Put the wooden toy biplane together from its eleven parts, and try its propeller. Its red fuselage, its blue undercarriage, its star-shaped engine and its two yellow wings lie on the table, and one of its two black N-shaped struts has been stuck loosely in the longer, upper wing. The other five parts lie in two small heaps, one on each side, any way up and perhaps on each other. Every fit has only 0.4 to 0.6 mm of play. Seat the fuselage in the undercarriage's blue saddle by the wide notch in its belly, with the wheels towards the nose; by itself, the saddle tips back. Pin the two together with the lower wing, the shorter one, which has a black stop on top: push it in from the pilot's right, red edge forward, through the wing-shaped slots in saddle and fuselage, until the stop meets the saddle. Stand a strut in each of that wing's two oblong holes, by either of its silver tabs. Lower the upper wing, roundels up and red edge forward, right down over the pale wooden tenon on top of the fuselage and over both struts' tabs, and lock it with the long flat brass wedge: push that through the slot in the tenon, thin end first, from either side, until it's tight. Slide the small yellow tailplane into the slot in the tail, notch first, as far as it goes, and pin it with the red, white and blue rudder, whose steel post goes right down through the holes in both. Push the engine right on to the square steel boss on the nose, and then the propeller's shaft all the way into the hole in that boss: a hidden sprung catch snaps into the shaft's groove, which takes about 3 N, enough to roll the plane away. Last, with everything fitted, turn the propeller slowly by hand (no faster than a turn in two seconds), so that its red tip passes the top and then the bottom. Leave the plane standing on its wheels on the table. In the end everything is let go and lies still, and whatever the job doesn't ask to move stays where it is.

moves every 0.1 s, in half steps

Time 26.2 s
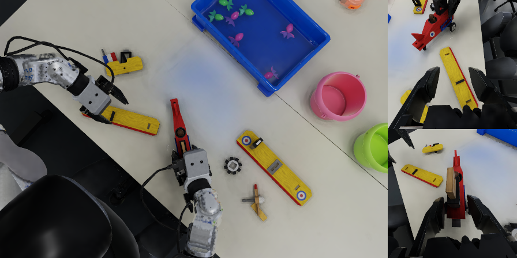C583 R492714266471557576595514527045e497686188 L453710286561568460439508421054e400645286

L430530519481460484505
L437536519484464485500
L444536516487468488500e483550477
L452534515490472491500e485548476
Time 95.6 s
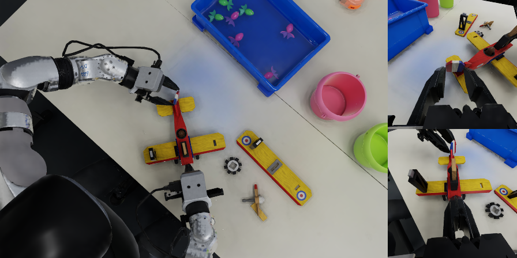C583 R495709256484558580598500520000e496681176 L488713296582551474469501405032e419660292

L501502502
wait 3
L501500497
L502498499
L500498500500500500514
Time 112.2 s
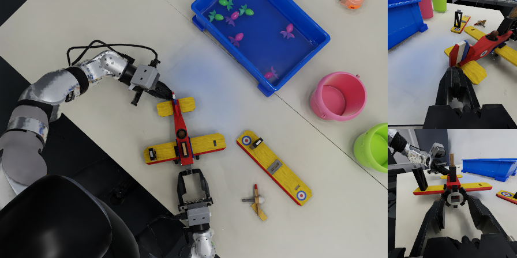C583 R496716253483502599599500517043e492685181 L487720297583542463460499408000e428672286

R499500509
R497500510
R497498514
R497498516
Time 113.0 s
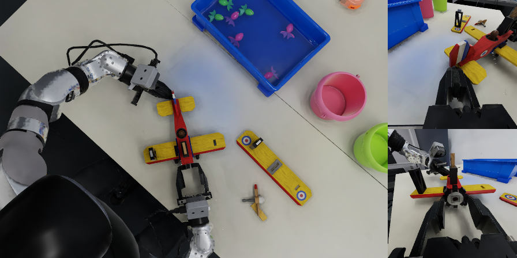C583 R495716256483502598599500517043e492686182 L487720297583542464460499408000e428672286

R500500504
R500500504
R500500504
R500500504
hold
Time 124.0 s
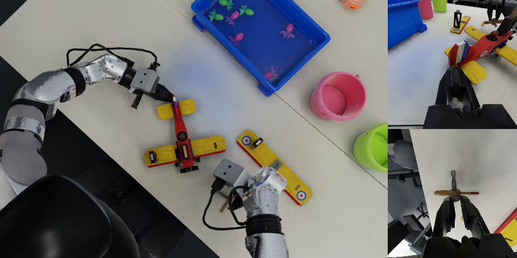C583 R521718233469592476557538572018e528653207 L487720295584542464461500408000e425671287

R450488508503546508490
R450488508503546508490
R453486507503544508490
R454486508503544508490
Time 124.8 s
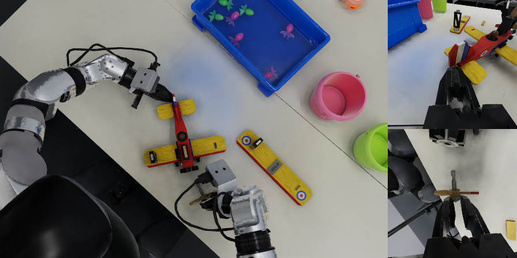C583 R505716234454589497584544532018e527658200 L487720295584542464461500408000e425671287

R466484512505538507490
R475484513507526506490e496506484
R485488518505516502490e501496497
R487494516503510503490
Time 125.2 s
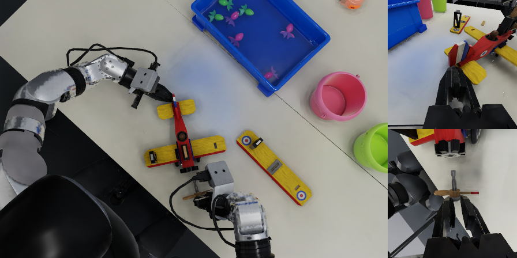C583 R501715236453588506587545520018e526661197 L487720295584542464461500408000e425671287

R484502514501508504490
R488502515501508504490
R491502516501508504490
R492500514501508504490e503494508
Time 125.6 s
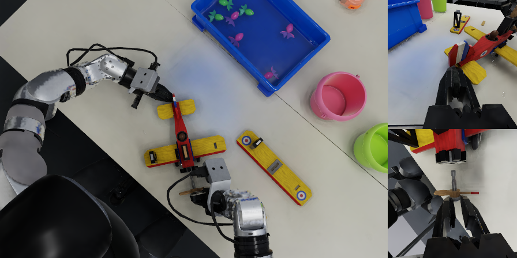C583 R499716238453588508588546516018e525663199 L487720295584542464461500408000e425671287

R493498509e506490504
R493498505
R494498502
R497496503
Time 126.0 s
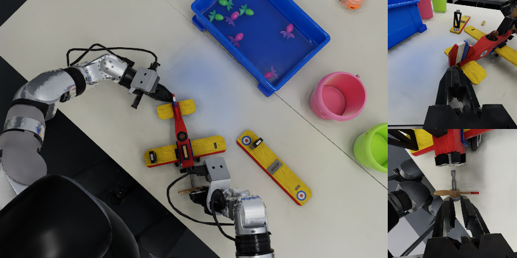C583 R499716238452587509587546514018e526662199 L487720295584542464461500408000e425671287

R497494503
R497496503
R499496503
R501496502
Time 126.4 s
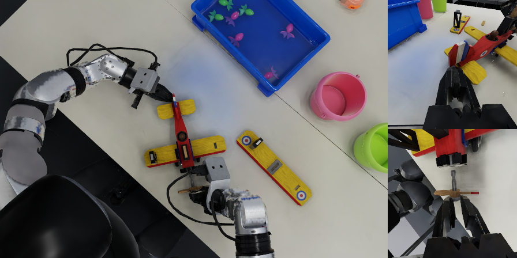C583 R499716239452587509587547514018e526661199 L487720295584542464461500408000e425671287

hold
hold
hold
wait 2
R498504501500498500490
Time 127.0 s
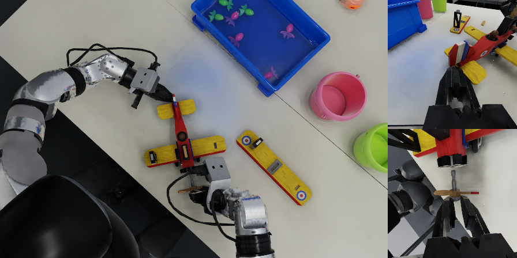C583 R499716239451587510587547515018e526661199 L487720295584542464461500408000e425671287

R499506503498496501490
R499506503
R501506504
R502504499
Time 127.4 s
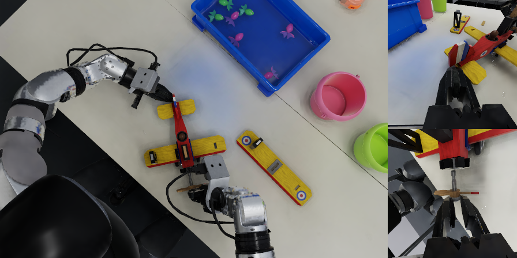C583 R498716239450586509586548516018e526661200 L487720295584542464461500408000e425671287

R504504499e503490503
R504504499e503490503
hold
hold
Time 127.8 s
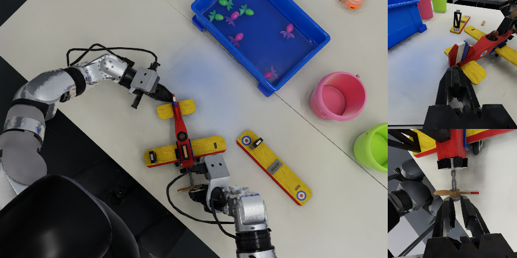C583 R498716239451587508587547516018e526661200 L487720295584542464461500408000e425671287

hold
hold
hold
hold
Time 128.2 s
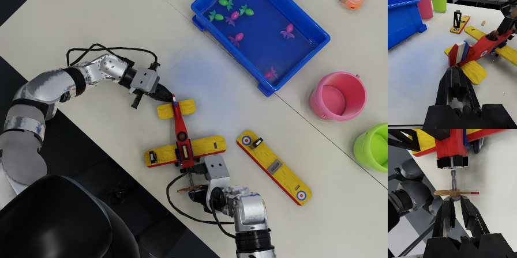C583 R498717239451587508587547516018e526661200 L487720295584542464461500408000e425671287

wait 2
R501498502
hold
R500500504
R500500504
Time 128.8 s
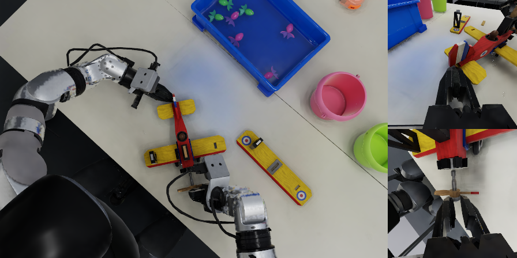C583 R498716240451587508587547516018e526660201 L487720295584542464461500408000e425671287

R497500510
R495500515
R494500517e503492520
R496500518e503490520
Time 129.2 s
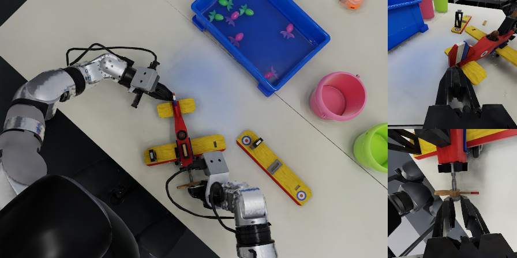C583 R498716242451587508587547516018e526660203 L487720296584542465462500408000e425671287

R495502517 L500502494
R495502515
R494502517
R496502512
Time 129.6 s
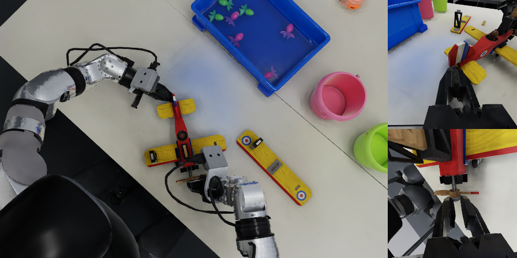C583 R497716245451587508587547516018e526660206 L487720296584542465461500408000e425671287

R498502505
hold
hold
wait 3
R500500500500498500509 L500500500
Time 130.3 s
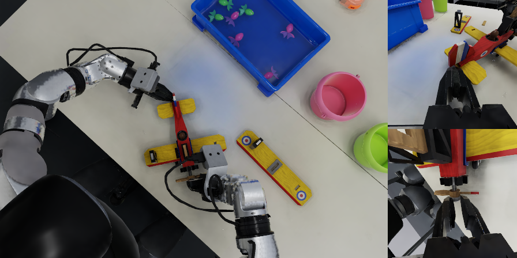C583 R497716245451587508587547516018e526660207 L487720296584542465462500408000e425671287

L501500502
R498500507 L502500499
R497498514 L501500497
R496498518 L502498495
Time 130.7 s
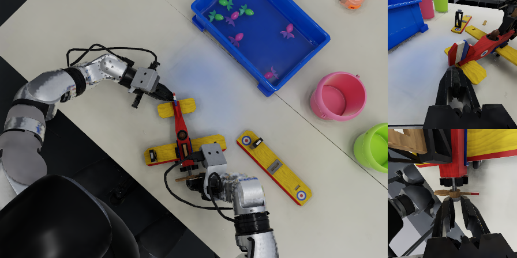C583 R497717245451587506586548516019e526660208 L487720296584542466462501407000e425671287

R498498522 L502498489
R497496527e501488521 L503500484
R498496529e502488523 L501502480
R498496524 L501504480496506501500
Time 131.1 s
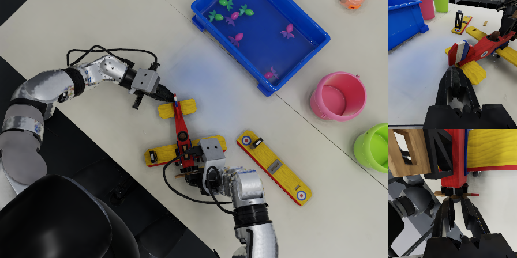C583 R496717248451587505587548516019e526659211 L487720295585542467463501407000e424670287

R497498516 L502500489
R499496515 L500502487
R500496511 L499502492
R501496504 L499500496
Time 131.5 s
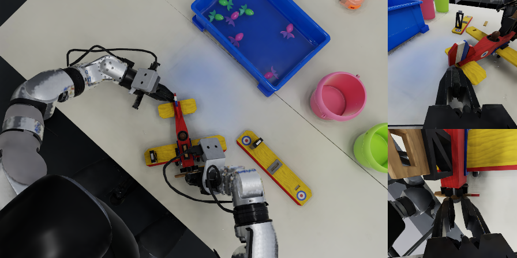C583 R496717248451587505586548515019e526659212 L487720296584542467463501407000e425670287

R503496501 L498500501
R503496497 L498500507
L499498509
L499498509
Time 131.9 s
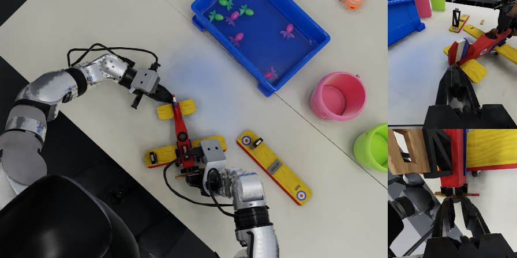C583 R497717248451587507587547516019e526659210 L487721295583542463460499409000e426671286

L502494510
L502494510
L503494509
L503494509
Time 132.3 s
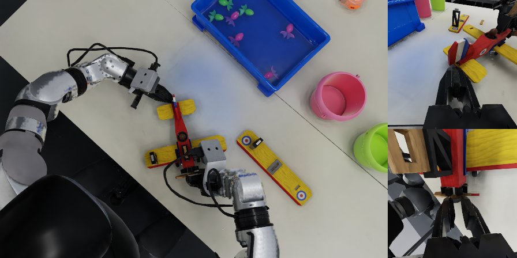C583 R497717248451587507587547516019e526659210 L487721295583542463459499409000e426671286

L503496509
L503496508
L500498506
hold
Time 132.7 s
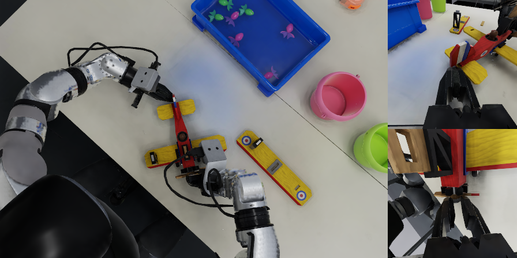C583 R497716248451587507587547516019e526659210 L487720295583542463460499408000e426671286

hold
hold
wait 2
R500500500499500498517
R500500500499500498517
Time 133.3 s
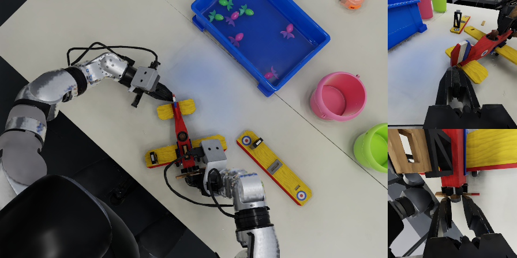C583 R497716248452587508587547516030e526659210 L487720296583542464460499408000e426671286

R499500498499500498510
R497500497
hold
hold
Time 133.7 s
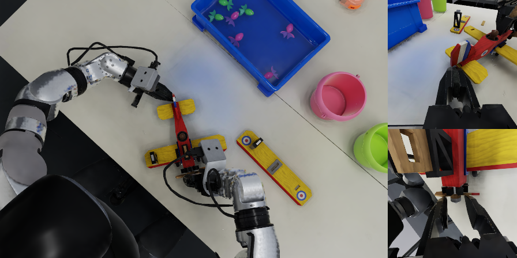C583 R497716248452587508587547517035e526659210 L487720296583542464460499408000e426671286

hold
hold
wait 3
R514478497 L477494513501500497514
R526454497 L455490527501502497509
